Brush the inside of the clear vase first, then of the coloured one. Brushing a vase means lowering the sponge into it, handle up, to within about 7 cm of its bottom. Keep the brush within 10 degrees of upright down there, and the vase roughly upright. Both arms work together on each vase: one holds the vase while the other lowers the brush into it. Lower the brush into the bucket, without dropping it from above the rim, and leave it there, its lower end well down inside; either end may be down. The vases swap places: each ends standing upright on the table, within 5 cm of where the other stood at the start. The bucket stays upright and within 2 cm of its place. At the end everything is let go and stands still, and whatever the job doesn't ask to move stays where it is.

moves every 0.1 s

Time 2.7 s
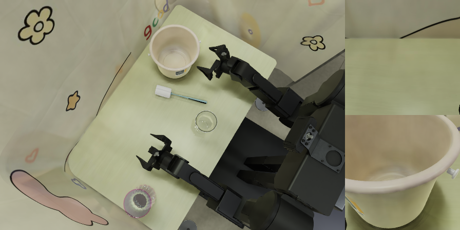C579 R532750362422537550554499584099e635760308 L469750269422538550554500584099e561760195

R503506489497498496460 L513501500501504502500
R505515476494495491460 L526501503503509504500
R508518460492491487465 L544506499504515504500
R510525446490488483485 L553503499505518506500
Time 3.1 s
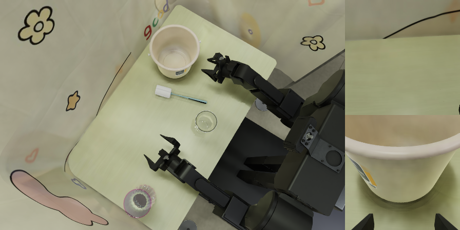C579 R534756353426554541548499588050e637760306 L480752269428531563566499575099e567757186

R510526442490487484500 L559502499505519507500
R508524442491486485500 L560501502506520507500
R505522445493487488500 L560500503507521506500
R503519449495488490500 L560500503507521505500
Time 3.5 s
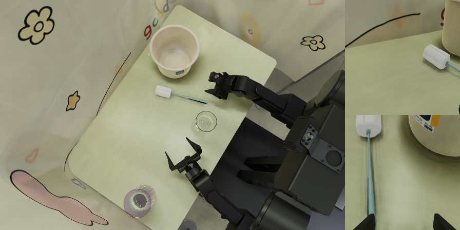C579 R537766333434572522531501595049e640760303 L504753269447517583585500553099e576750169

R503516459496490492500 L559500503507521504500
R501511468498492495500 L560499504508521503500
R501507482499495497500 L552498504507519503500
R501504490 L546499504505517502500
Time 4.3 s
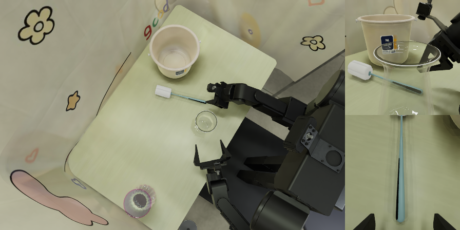C579 R537770324436576514523501597049e641760302 L534751271482500598598500518099e577742156

R501503495 L503501501
R501502497 L503501501
R500501498 L503500501
L503500501
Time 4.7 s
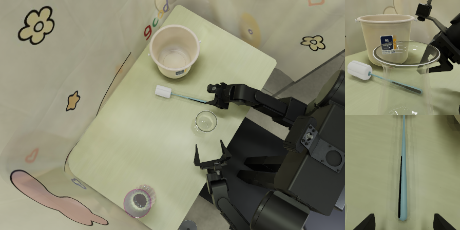C579 R537770323437576514522501597049e641759302 L534751272482500598598500518099e577742156

hold
hold
hold
hold
R491507502499501497482 L499504513
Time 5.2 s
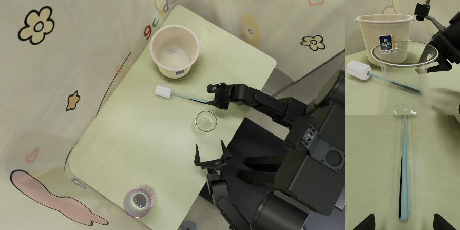C579 R538770323437577513522501597045e640760302 L535751272483500599599500517099e577742157

R482514504498501494482 L497508525
R475523506498500493491 L493507536
R474526511500500493500 L491506540
R485529508500500494500 L492504537
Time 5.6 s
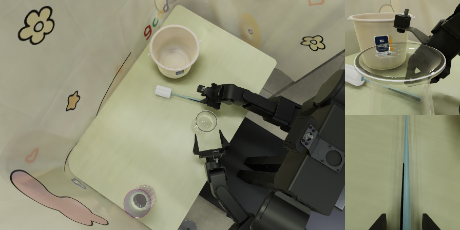C579 R531777324443581511522502597030e632761303 L534754282483500599599501517099e575748166

R492527503499500496500 L493502533
R497521502e499499509 L493500529
R497516503e500499510 L494500527
R498513504 L495500518
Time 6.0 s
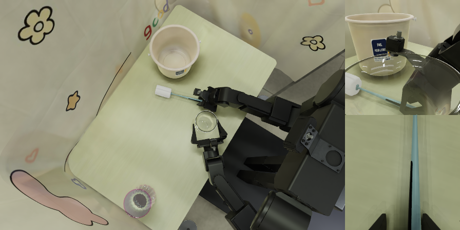C579 R529786322446583510522503597030e631761304 L532754294483500599599500517099e572754176

R500513509 L497500509
R500509508 L498501503
R501505507 L498501503
R501502508 L498500503
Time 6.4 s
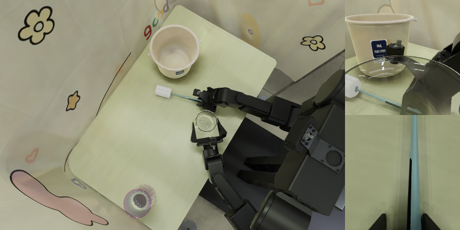C579 R529788323446584510522503597030e631761304 L532755294483500599599500517099e572754177

R500501508 L498500503
R500501508 L498499503
R500501507 L499499502
R500500506
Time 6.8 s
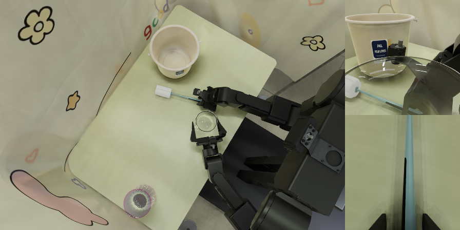C579 R529789324447584510523502597030e631761305 L531755295483500599599500517099e572755178

R499500504
R499500502
hold
hold
hold
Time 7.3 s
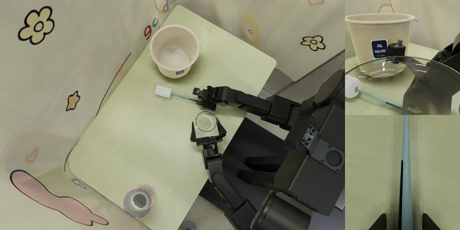C579 R529789325446584511523502597030e631761306 L531755295483500599599500517099e572755178

R500501500500500500469 L500500500500500500460
R500501500500500500469 L500500500500500500460
R500502500500500500484 L500500500500500500460
L500500500500500500460
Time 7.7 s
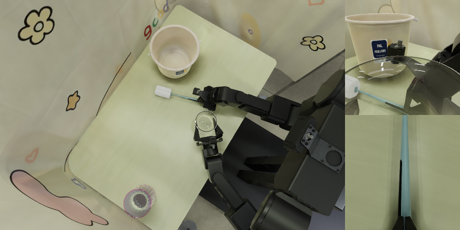C579 R528789325446584511523502597001e631761306 L531755295483500599599500517070e572755178

L500500500500500500460
L499500500500500500460
R503486500503497501499
R504470500505495501499
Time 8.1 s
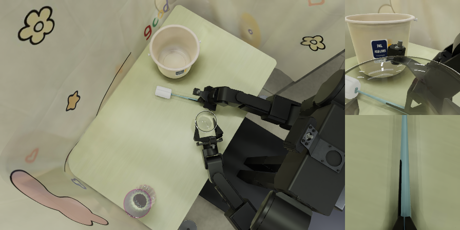C579 R530788325448585511521500598001e632760307 L531755295483500599599500517070e572755178

R505447500510488504499
R502430499515482507499
R499426501518480509499
R495429499519480510499
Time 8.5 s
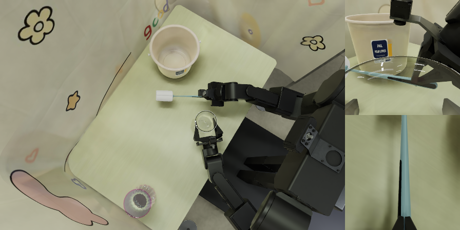C579 R532767325442580514497480598001e633758319 L531755295483500599599500517070e572755178

R495438495519480509499
R495443493519480509499
R494448492519481508499
R493450492519481508499e482483541
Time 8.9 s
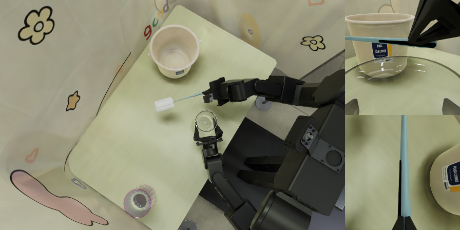C579 R530751323434573518476457587001e629754332 L531755295483500599599500517070e572755178

R492453490519481508499e480481540
R493456491521481508499
R492459488521482507499
R492461488521483507499
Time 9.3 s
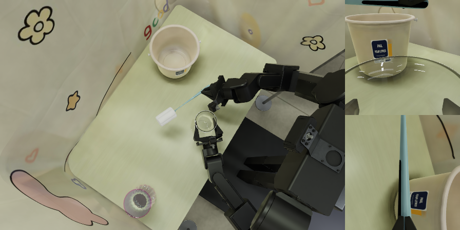C579 R526736320425563518459433562001e620746346 L531755295483500599599500517070e572755178

R490462488521483507499
R491464489522484507499
R490465488522484507499
R491466487522484506499
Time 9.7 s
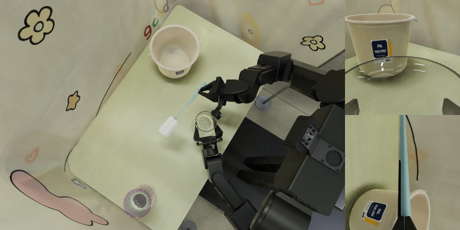C579 R521723317416552518453415523001e607736357 L531755295483500599599500517070e572755178

R490468487523485506499
R491469486523485507499
R491471484523485506499
R492471483523485505499e467466514
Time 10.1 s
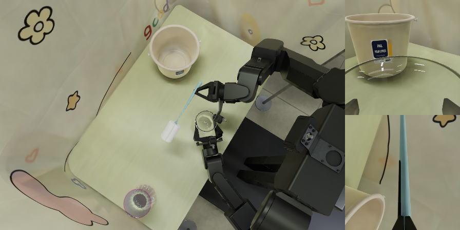C579 R517713313411542517456412484001e595724364 L531755295483500599599500517070e572755178

R491471483523486505499
R492472482523486505499
R493474478522485505499
R494475477523485504499
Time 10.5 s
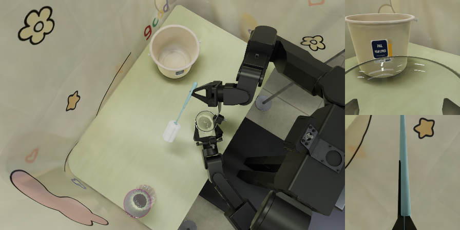C579 R513704310407534514464423447001e583709368 L531755295483500599599500517070e572755178

R496475477523485503499e467445506
R497475476523485503499e468436506
R501477480526486501499
R505481478524485499499
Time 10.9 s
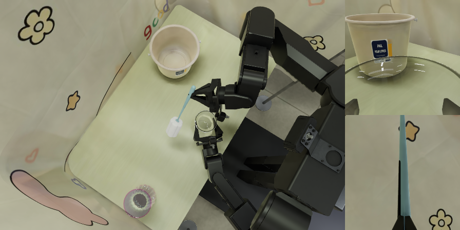C579 R512696305405531508476447419001e573685370 L531755295483500599599500517070e572755178

R507481474522484498499e475436491
R511478476523484498499e480425490
R517478480525484496499
R522484476522483492499
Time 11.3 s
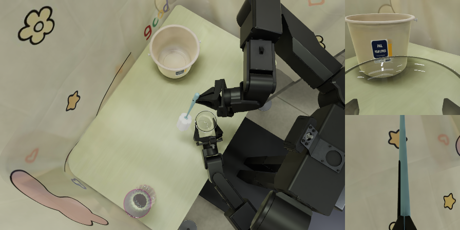C579 R515690299407536503487473405001e566662367 L531755295483500599599500517070e572755178

R526488479519484492499
R530489481516485491499e502438482
R526498487513488493499e504451485
R522502490509491496499
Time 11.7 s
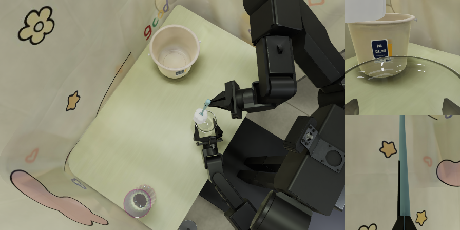C579 R524685294413549498501498400001e567639361 L531755295483500599599500517070e572755178

R515511491504494495499
R509507493502495498499
R505503493501496499499
R505502493501497500499e498497496
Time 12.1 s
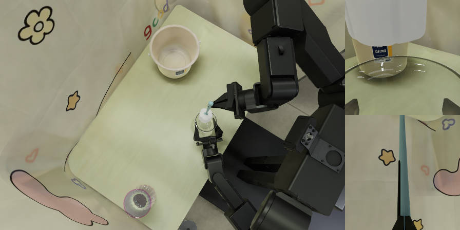C579 R526687294414552497503500400001e567638360 L531755295483500599599500517070e572755178

R504501493500497500499e498496496
R505504494501496499499
R503500496
R502501497
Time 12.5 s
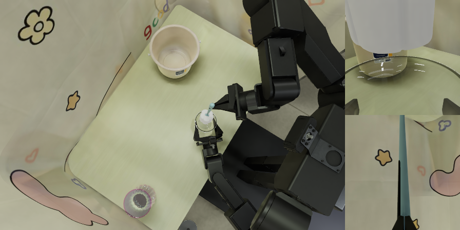C579 R527688293415552495506501400001e567638360 L531755295483500599599500517070e572755178

R501500498
R500500498e500497499
hold
hold
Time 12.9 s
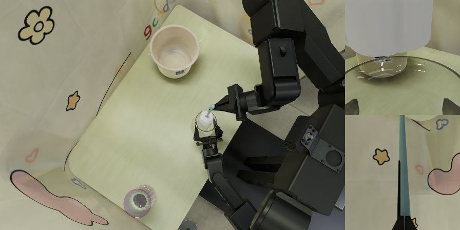C579 R527688292415552494507500400001e566638360 L531755295483500599599500517070e572755178

hold
hold
hold
hold
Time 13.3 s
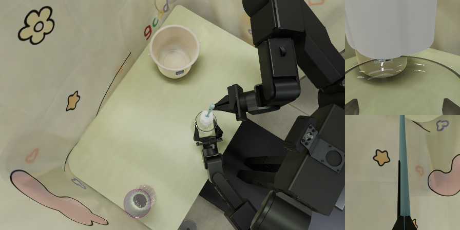C579 R527688292415552494507500400001e566637359 L531755295483500599599500517070e572755178

hold
hold
R499507500500505499499
R499515499500510497499
R496520503504510497499e490466466
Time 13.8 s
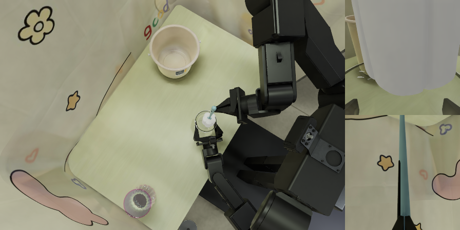C579 R529692291416554497502499400001e565631355 L531755295483500599599500517070e572755178

R492521502502508499499e487483472
R495527504501504499499
R496529502
R498535500499500497499e481526496
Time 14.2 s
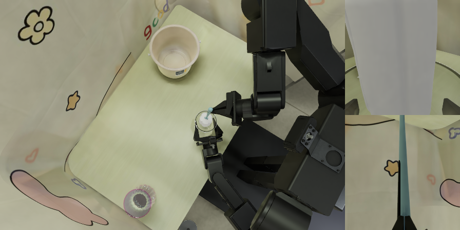C579 R528702292415553502497500400001e559631348 L531755295483500599599500517070e572755178

R498537498500499497499
R500538501
R499543499499500498499
R499547500499500497499
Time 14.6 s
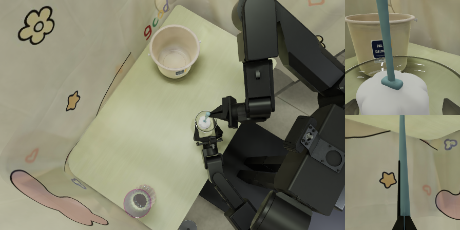C579 R528714292415553500500501400001e553642347 L531755295483500599599500517070e572755178

R498546501
R498540501500501498499
R498535501
R497520501
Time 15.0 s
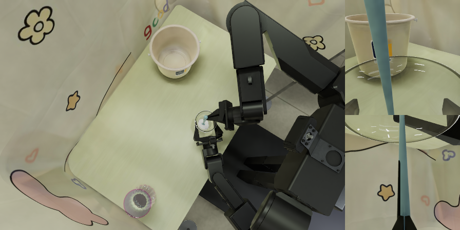C579 R528728291416554498502500400001e549657348 L531755295483500599599500517070e572755178

R497510501e500514503
R496489500500500500499e504494504
R496476500
R496458501499500502499
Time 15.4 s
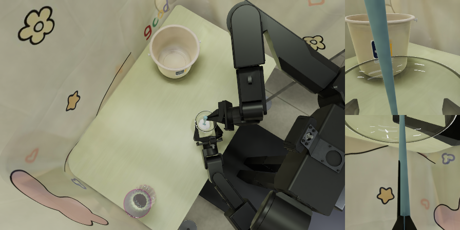C579 R528727291418557499502500400001e549657348 L531755295483500599599500517070e572755178

R497447501500498503499
R498445500499498503499
R498446500499498502499
R498446500499498502499e535448507
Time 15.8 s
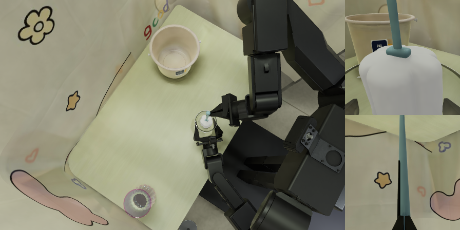C579 R528706291418557497505501400001e559634350 L531755295483500599599500517070e572755178

R498444500498498503499e539450507
R498444500499498504499
R498445501498499504499
R498448499499498503499
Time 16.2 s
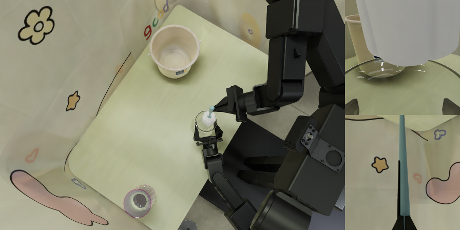C579 R528687291419558494509501400001e575618353 L531755295483500599599500517070e572755178

R498449500498499503499
R497458500498499504499e537476503 L498489498
R496466501498500504499e531480501 L495478496500498500490
R497481504 L488474490501495501490
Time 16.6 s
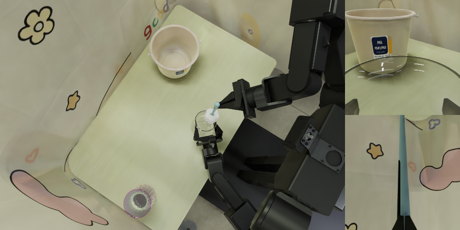C579 R529674290418556491513502401001e587609354 L530754295482504598598499518070e572755178

R495491503498502502499 L482472483503493502490
R495495502498502501499 L476475477504491503490
R495496502498502501499 L473481474503490502490
R495495502498502501499 L466486470503487502490
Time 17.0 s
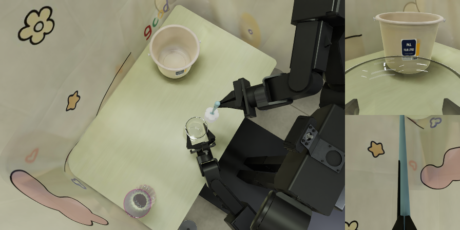C579 R529673291417556491512502401001e588609354 L519751287468504595595499532070e573753175

R496496502e505496499 L461485468503486503490
R497497502e505495498 L459485468503485503490
R498497504 L458486470502485503490
R499498501 L460487473502486502490
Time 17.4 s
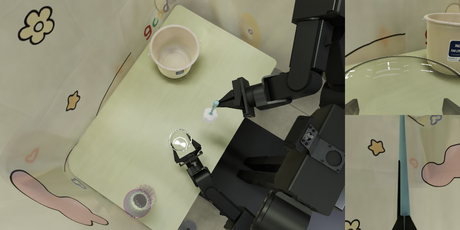C579 R528672291417555491511501401001e589608354 L502750274449504586586499552070e574752172

L460489476502487502490
L464491481502489503490
L468491485502491503490
L477499490502493503490
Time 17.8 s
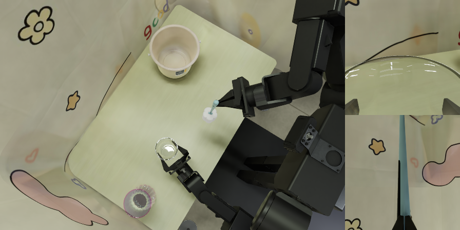C579 R528672291417555491511501401001e590608353 L489751266436504577577500564070e573753173

L483504492503495503490
L491501497502498502490
L496495499
L498490501
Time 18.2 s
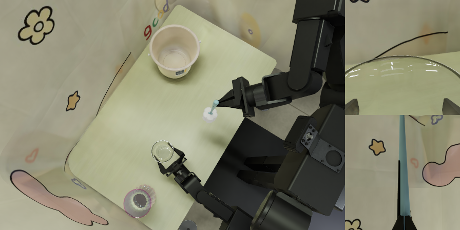C579 R528672291417555491511501401001e590608353 L486754265434503575575499566070e572753174

L498490501
L499490501
L499490501
L499490501
L499491501
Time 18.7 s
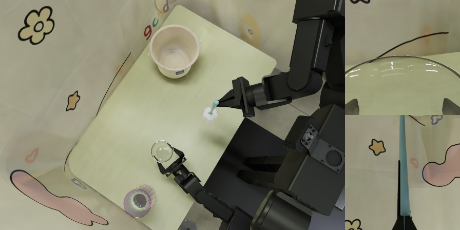C579 R528672291417555491511501401001e590608353 L485754265434503575575500566070e572753174

L500492501
L501494501
L501497501
hold
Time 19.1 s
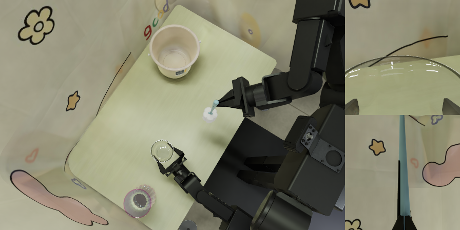C579 R528672291417555491511501401001e590608353 L485752265434501575575500566070e572753174

hold
hold
L500503500
L500506500
L500510500
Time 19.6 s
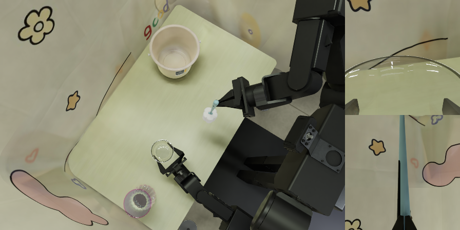C579 R528672291417555491511501401001e590608353 L485751265434500575575501566070e572753174

L500514500
L500513500
L501510500
L501507500499500498530
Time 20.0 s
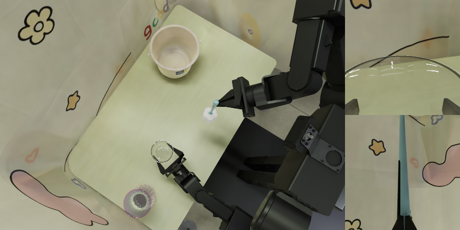C579 R528672291417555491511501401001e590608353 L485753265434500575575501566071e572753174

L501507500499500498530
L501507501499500498527
L501510500499500498508
L501510499
